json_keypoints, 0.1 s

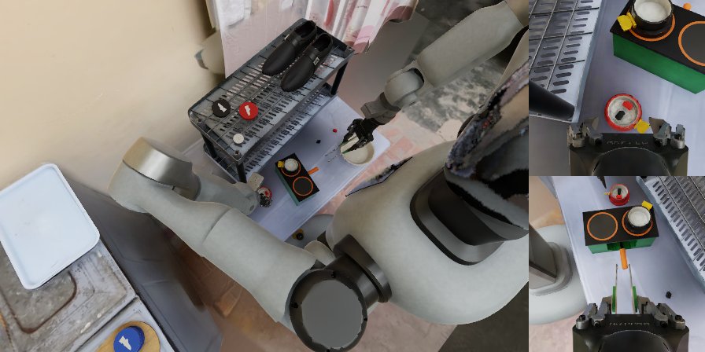R 246 -252 204, 8 30 -95, 96 -27 0, 37. L 327 88 58, 12 -35 -93, -94 -33 0, 78. Camera 88 256 1091, 27 -21 -94, -62 -79 0
{"right": {"points": [236.6, -287.9, 317.7, 219.1, -244.2, 203.6, 273.9, -259.8, 203.5]}, "left": {"points": [312.5, 129.9, 169.3, 281.0, 71.5, 58.0, 373.2, 103.7, 57.9]}}

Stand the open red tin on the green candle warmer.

{"right": {"points": [236.3, -287.8, 317.6, 220.1, -244.3, 203.6, 272.5, -259.4, 203.5]}, "left": {"points": [313.1, 126.8, 162.2, 281.2, 68.5, 50.9, 374.0, 100.9, 50.7]}}
